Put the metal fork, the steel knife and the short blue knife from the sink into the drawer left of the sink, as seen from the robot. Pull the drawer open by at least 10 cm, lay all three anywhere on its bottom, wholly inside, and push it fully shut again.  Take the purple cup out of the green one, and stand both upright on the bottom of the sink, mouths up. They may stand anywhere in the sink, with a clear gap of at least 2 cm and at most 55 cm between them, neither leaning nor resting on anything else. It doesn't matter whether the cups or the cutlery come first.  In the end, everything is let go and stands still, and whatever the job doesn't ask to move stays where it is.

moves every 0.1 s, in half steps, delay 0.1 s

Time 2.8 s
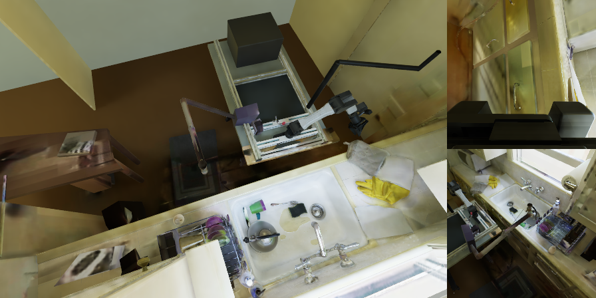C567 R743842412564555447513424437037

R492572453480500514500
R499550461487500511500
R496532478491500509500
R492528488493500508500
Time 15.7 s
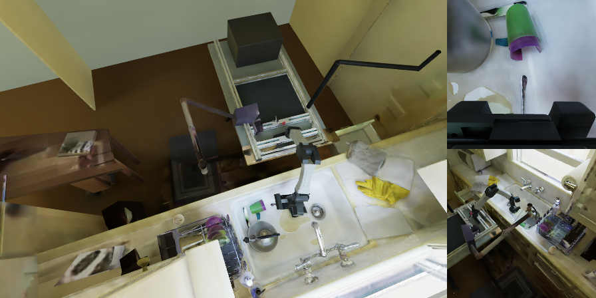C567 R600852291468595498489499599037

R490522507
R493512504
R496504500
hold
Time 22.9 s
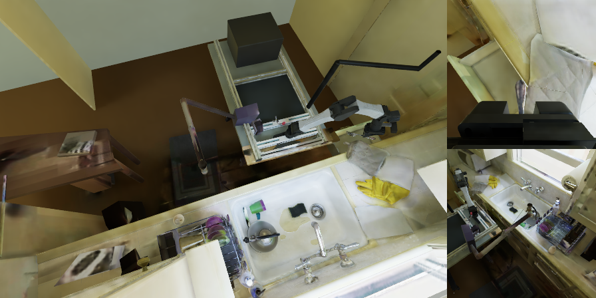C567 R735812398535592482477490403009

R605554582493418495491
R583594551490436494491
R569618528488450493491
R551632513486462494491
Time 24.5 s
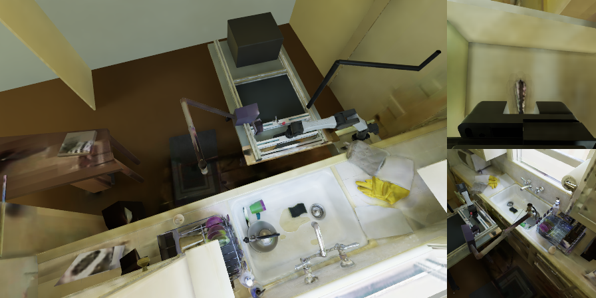C567 R755873408546589494529478407009

R498500510500498500517
R498500510500498500515
R498500510
R500498509
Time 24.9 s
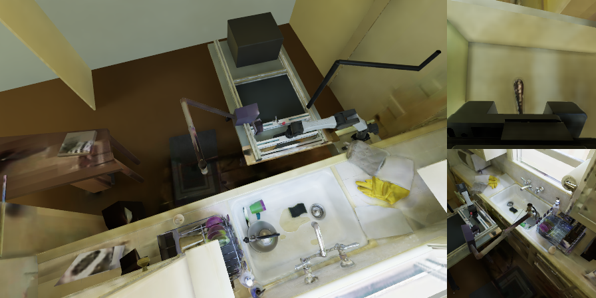C567 R755873408546589494529478407027

R501498506
R501498506
hold
hold
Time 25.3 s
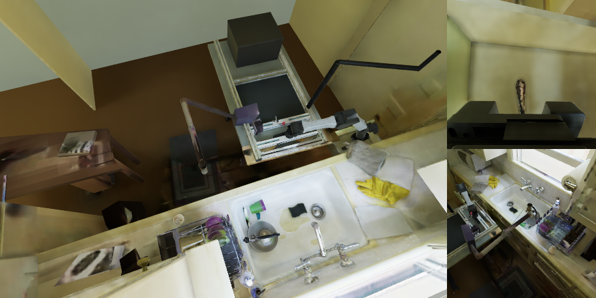C567 R754873409546589494530478407025

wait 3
R521444501501500493500
R539388503501500484500
R532358502502500486500
R530328501502500486500
R524300504503502488500
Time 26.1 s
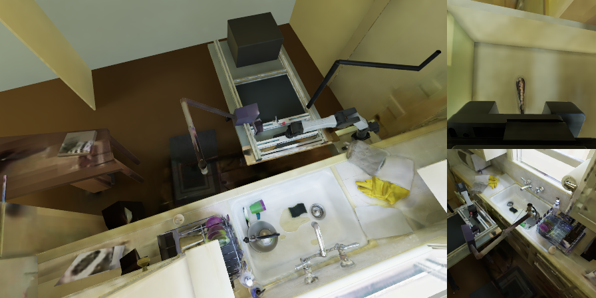C567 R753870409544589494530479407025

R513292505505504491500
R499292507508510494500
R500290513514514491500
R494286510515526486500
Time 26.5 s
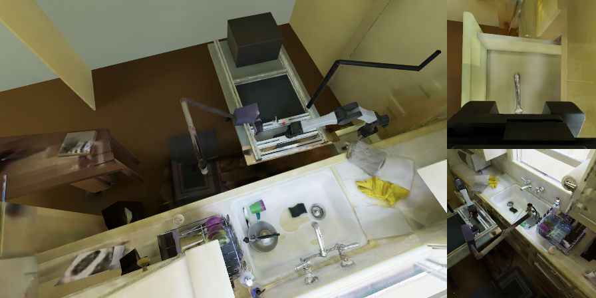C567 R749844409538592493531481407025

R489282505518534482500
R467308478515550475500
R452338452510564471500
R416390414503580470506
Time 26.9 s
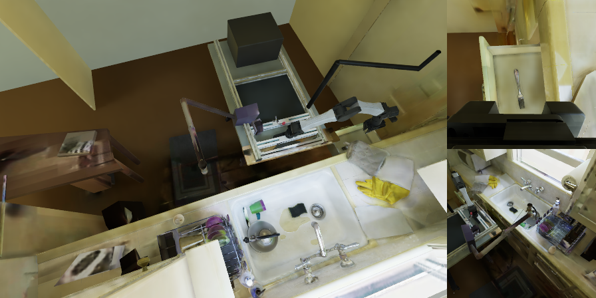C567 R743820410539592492516485403025

R396436382498594472506
R379464361494604474507
R377470357490606471500
R382462362488606466506
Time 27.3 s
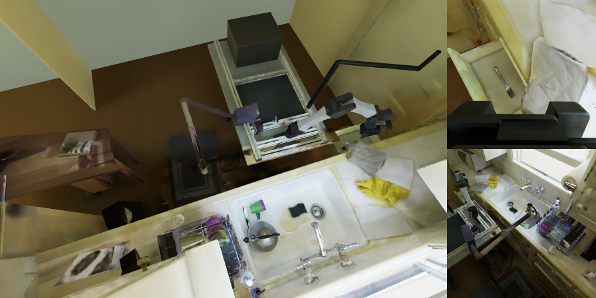C567 R728813396542587476480483403031

R385454365487606464500
R385454365484606463505
R384460363482604462500
R378468364479602466505
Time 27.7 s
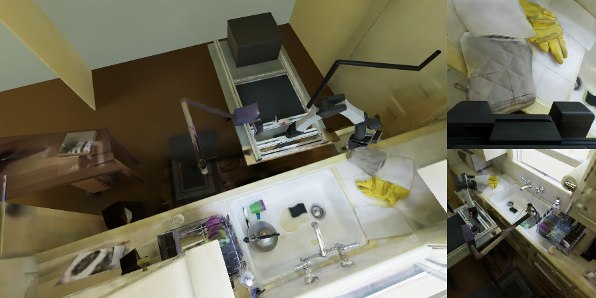C567 R705812373530579447429482432037

R374472365476602469500
R371474367473600473500
R370476370471598476500
R364478373469594482500
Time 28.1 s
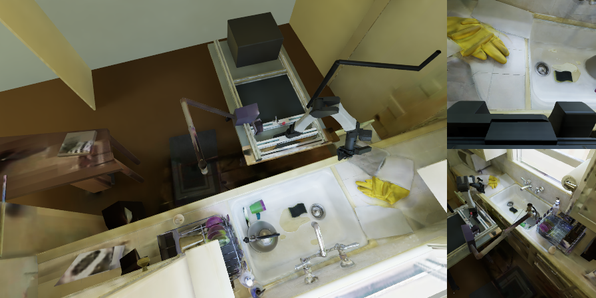C567 R684812352505570429404483477040

R362480376467592487500
R357484380466588494500
R356490383464586500500
R354502387468586507500
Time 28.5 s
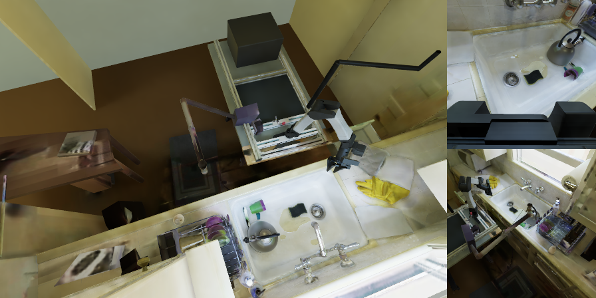C567 R662811332471560425404486525040

R356504388467584510500
R366498381463580507500
R372494375458578505500
R370508383461572506500
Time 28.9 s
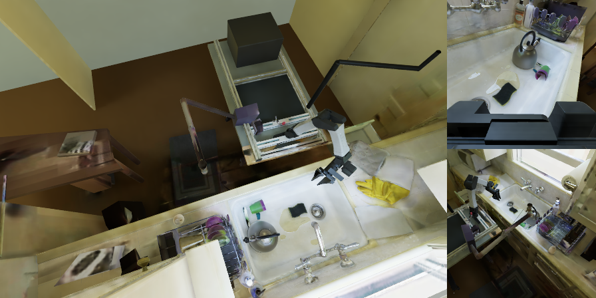C567 R636817316435548441426481565040

R368524389463568507500
R370544401468558507500
R374558406470552506500
R380574418475542503500
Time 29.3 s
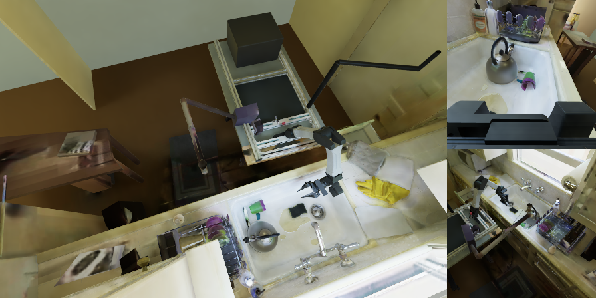C567 R614826300415537463455486588040

R384586425479534503500
R393590441486524503500
R404590453495516504500
R422576467504510505500
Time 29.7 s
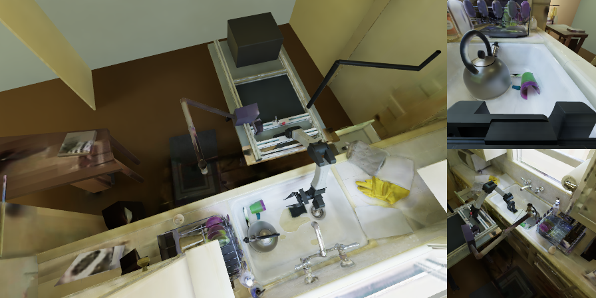C567 R595844290409533475473498596040

R435560472506508504500
R454536474504506503500
R467518474
R480502477
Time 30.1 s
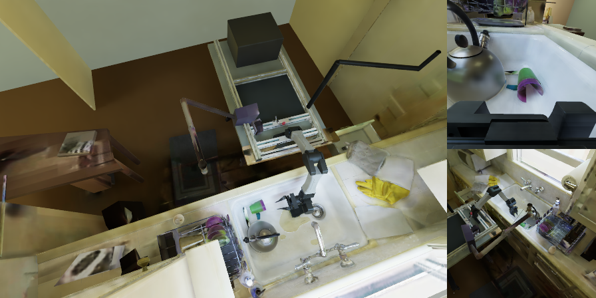C567 R586856288408533480477494597040

R488494479
R490492480
R490492480
R490492480
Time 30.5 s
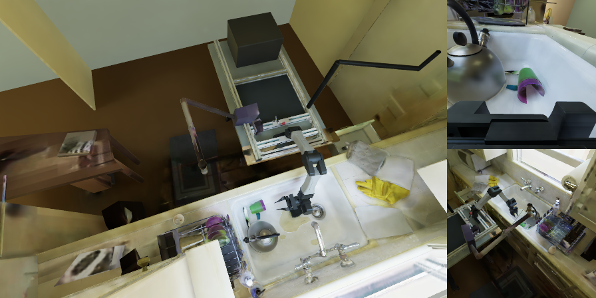C567 R585857288408532480477493597040

R490492480
R491492486
R494496492
hold
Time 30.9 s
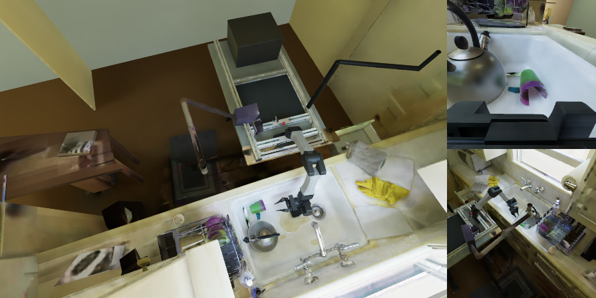C567 R583856286407532480478495597040

hold
hold
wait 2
R492506497
R482510495
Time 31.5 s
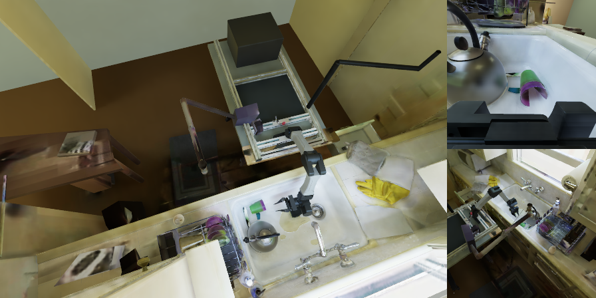C567 R583856285407532480478496597040

R462520496502502499500
R447528497506504499500
R447528501509502500500
R455522500509500500500
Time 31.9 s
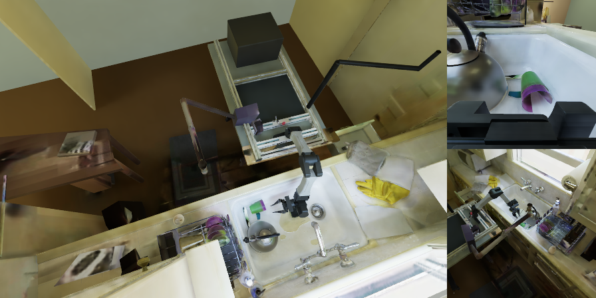C567 R578858283407531481480499598040

R465514497511498499500
R468514498510496497500
R476512496505496497500
R479510499506496499500
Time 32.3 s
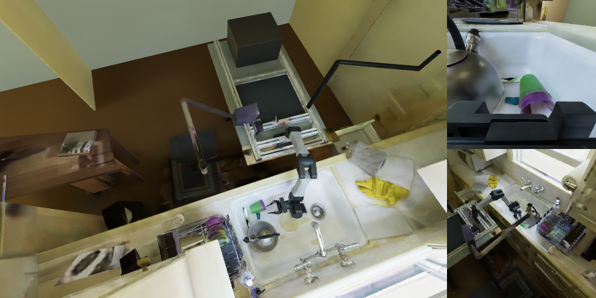C567 R570861282407532483481498598040

R488510503508496498500
R498510505508496498500
R504506503506498499500
R504504503
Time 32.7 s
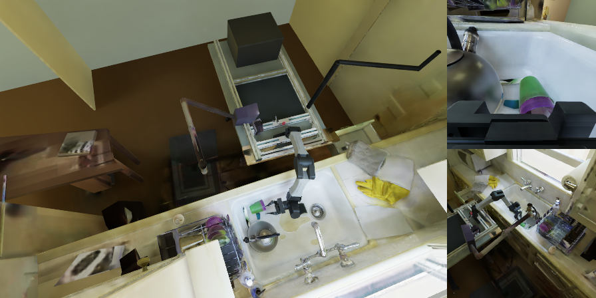C567 R567862282407532482480496598040

R504504503502498499460
R504504503502498499460
R504504505502500499474
R503504505502500499495
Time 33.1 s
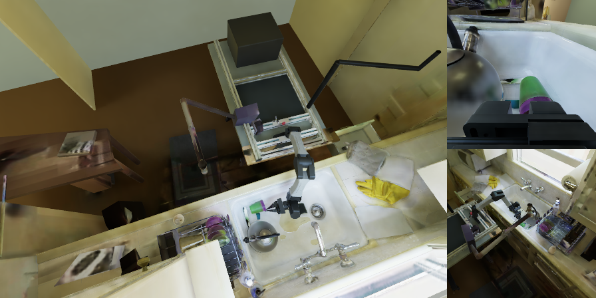C567 R567862281407532482480496598003

R500502504
hold
hold
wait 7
R514502502500504500499
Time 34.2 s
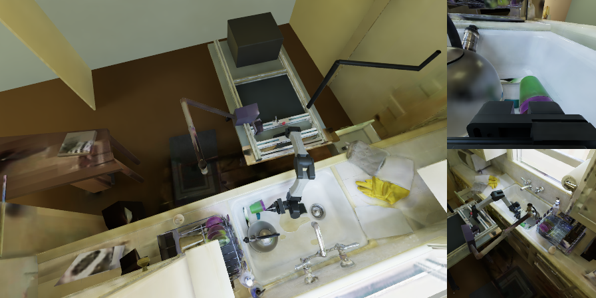C567 R568862282407533482480495598001

R529502504500508500499
R552498506496508500498
R572498511490506503498
R583498515487506506498
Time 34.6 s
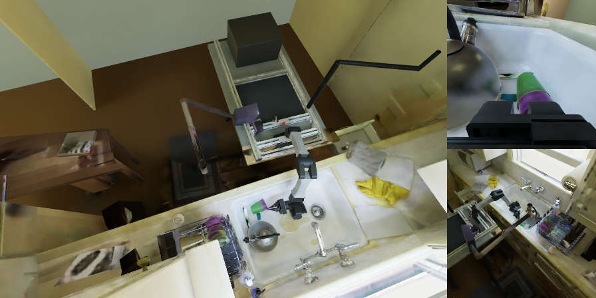C567 R573863284408536486482490598002

R586496512485504505498
R562494503480506505498
R540494496479506503498
R518494487482506504498
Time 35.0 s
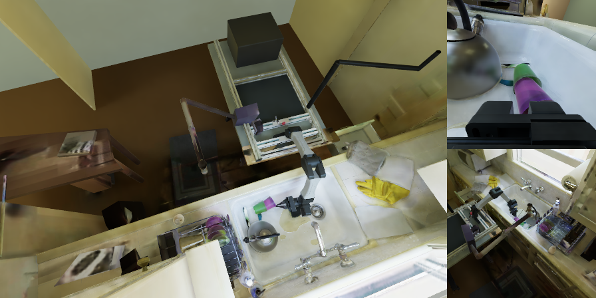C567 R585863289407535487481488597002

R506494484484504503498
R504494485488502503498
R504494489493500504498
R504494489495500504498
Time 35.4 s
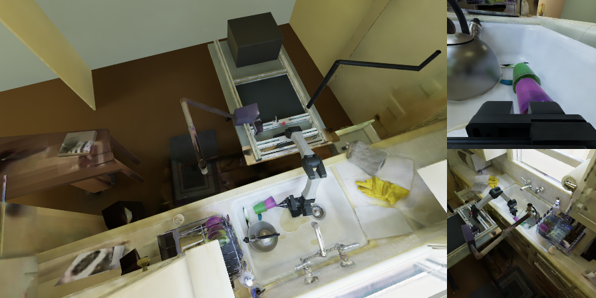C567 R587863289407535487484494599002

R504494489495498504498
R503494488495498504498
R503494492
R502494495
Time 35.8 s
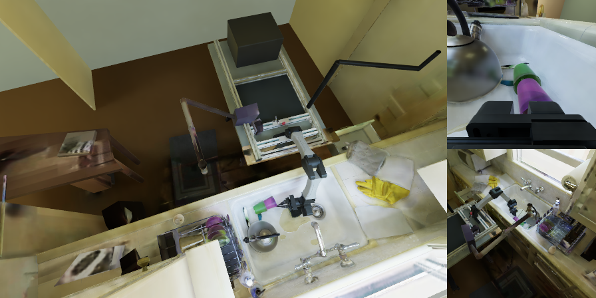C567 R587863288407533487484495599002

R502496495
R502498495
R502498495
R501498497
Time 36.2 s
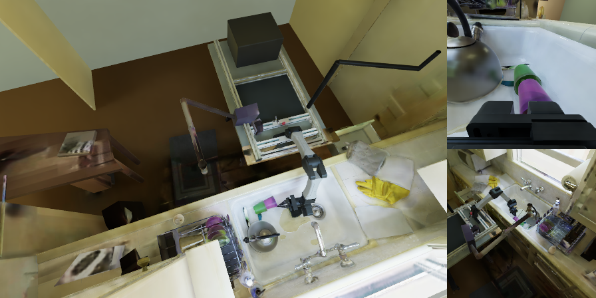C567 R587862288406532486484495599001

hold
hold
hold
hold
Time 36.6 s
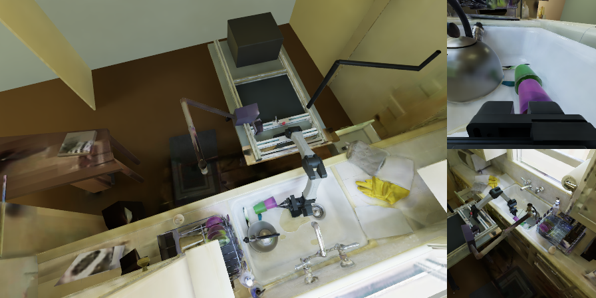C567 R587862287406532486484495599001

R507462488495500494499
R517426476489500487499
R537402484494502470499
R555382489494502456499
R577394494496502437499
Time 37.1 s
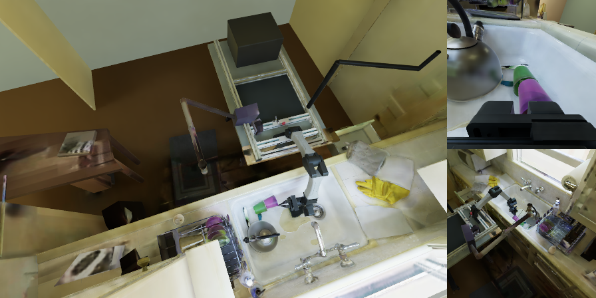C567 R588859289407536488483490598001

R592424506501502424499
R605454524511502412499
R614468533516502405499
R628472533520502399499
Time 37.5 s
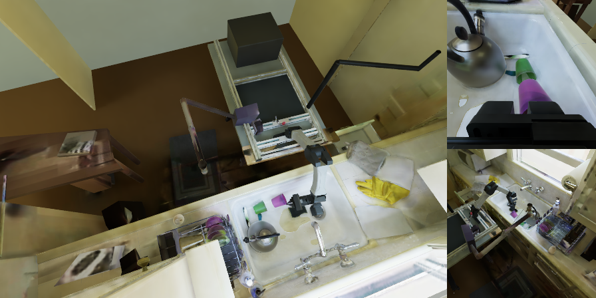C567 R599844289422562490481492598001

R636466527519502397499
R653468521517500398499
R659472520520500399499
R657476521519500406499
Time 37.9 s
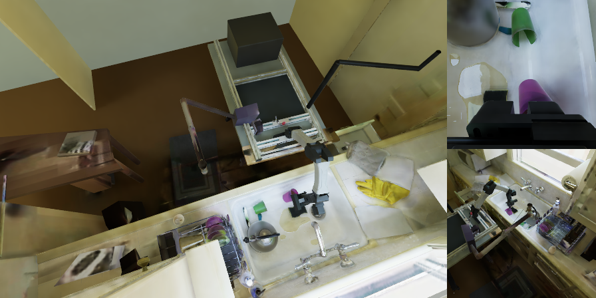C567 R620845297462592505476485596001

R650482520520500413499
R632508520520500426499
R619532520519498439499
R592546515517500456499
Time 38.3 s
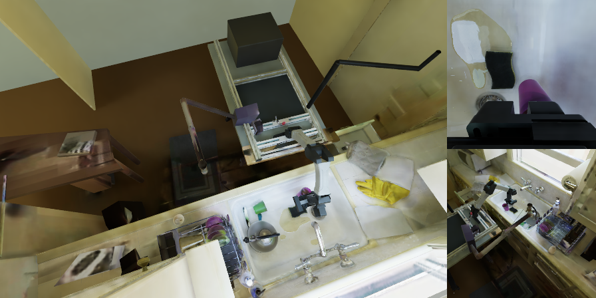C567 R639844299499599513471487595001

R567546505510500471499
R543532497504502480499
R528524493502504486499
R518518496502504490499
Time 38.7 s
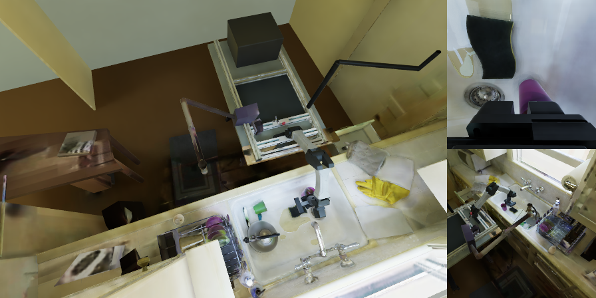C567 R648853301511598519468486594001

R513520496501504493499
R511512499501504493499
R508508503504504494499
R507506505505504496540
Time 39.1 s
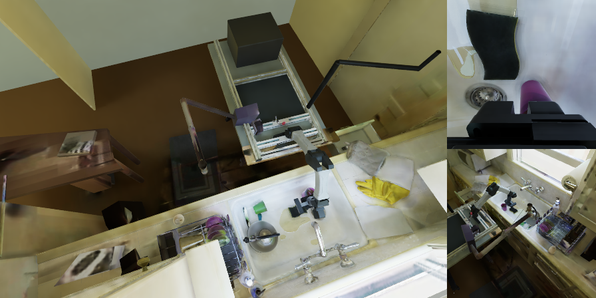C567 R649855300513598517468488594001

R507506505505504496540
R507504505505504496534
R506502504505504496512
R505500502
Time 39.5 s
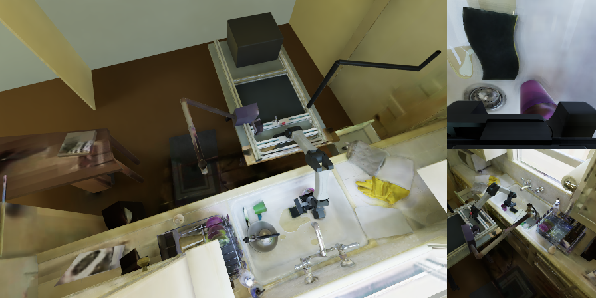C567 R649856300513597518468487594044

R504498500
R504498498
hold
hold
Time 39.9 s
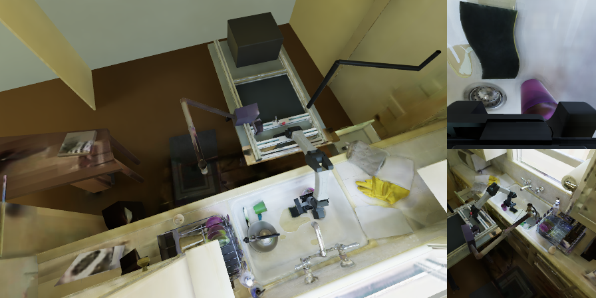C567 R650856300515597518468487594044

hold
hold
R500464491493500499500
R503428479488500497500
R501408484488500499500
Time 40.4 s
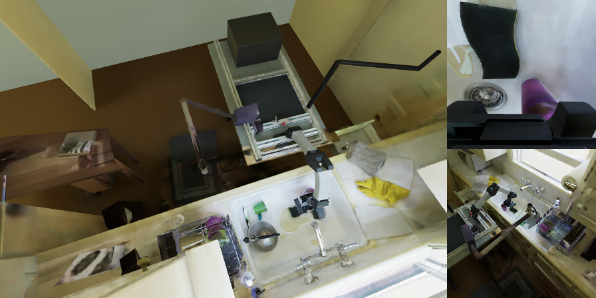C567 R650856300515597519469487594044

R498388483488500499500
R482400477483498511500
R464426477479498521500
R429454477475498544500
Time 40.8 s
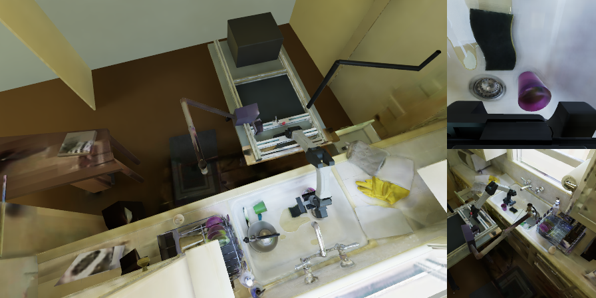C567 R650847301515597519469486594044

R398470483473498562500
R368478489471500581500
R351482486467498592500
R340486482465498597500
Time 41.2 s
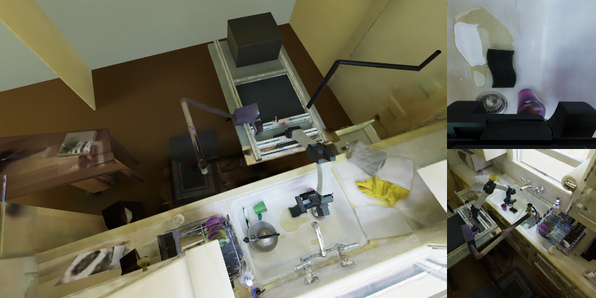C567 R637845298487599508471489595044

R335490476467498601500
R331502469468498603500
R329510463468498603500
R331526469475500599500
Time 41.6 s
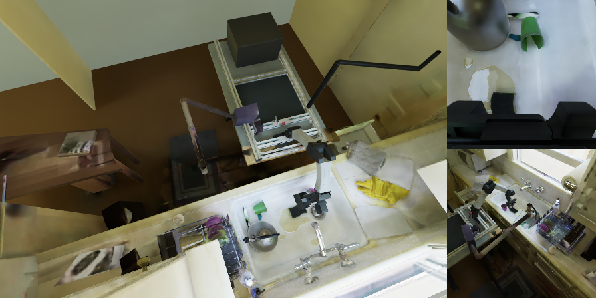C567 R618847293449586492473494596044

R336544489488502595500
R353544505498502583500
R371528514504502572500
R405508520509502556500
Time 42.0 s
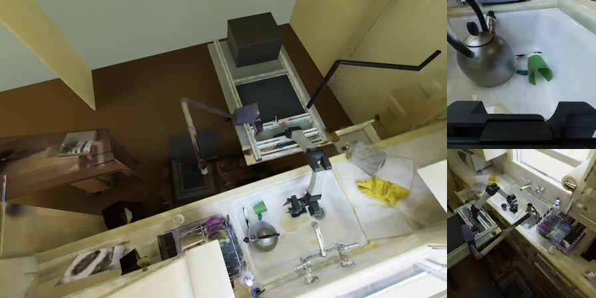C567 R597856282418551475475506597044

R432500524515502544500
R454498529517502530500
R468500531516502519500
R477500531515502513500
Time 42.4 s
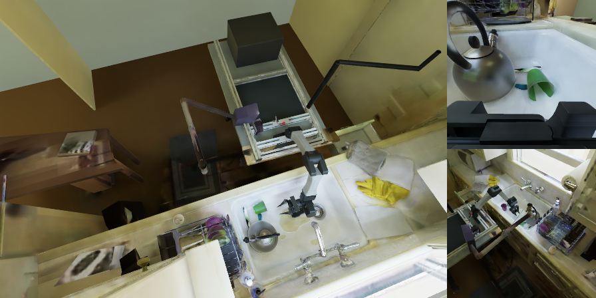C567 R589857281410536475474503597044

R480502528512502510500
R482504527511502508500
R482504527511502508500
R485502520509502505500
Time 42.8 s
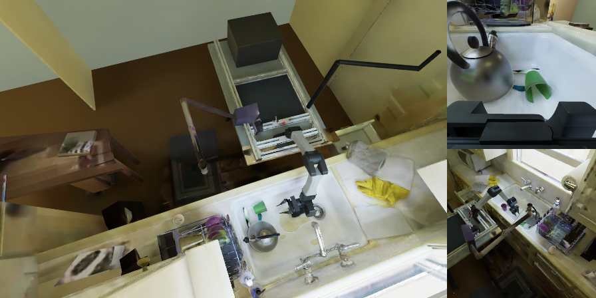C567 R588856282409534476474499597044

R489500510
R495498504
hold
hold
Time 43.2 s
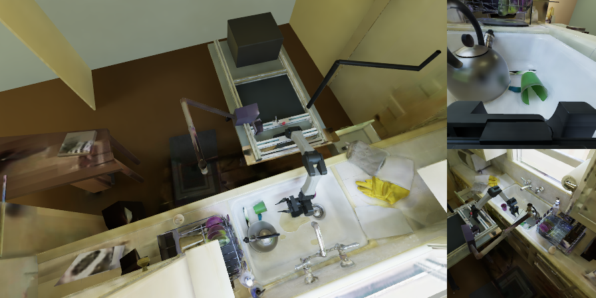C567 R586857284408533478475495597044

hold
R503498496
R501498497
R501498497
R503498496
hold
R501498497
R501498497
R501498497
R501498497
R501498497
R501498497
R501498497
hold
R491502495
R481506494
R460518491
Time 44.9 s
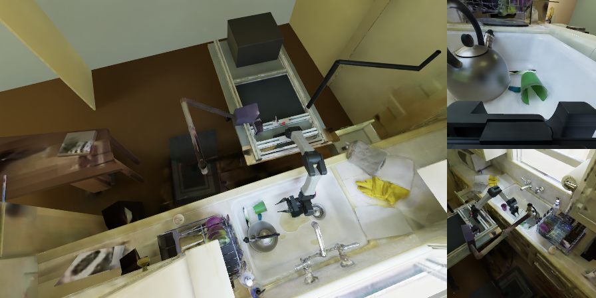C567 R586857284408532477475497597044

R441530498507498501500
R439538507514496502500
R448548521523496502500
R461550521525494501500
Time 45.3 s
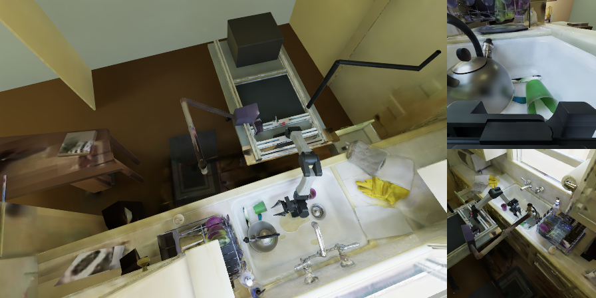C567 R578855279408531476477506597044

R466542512520494499500
R473534509515494499500
R478530506513494500500
R486528507512496501500
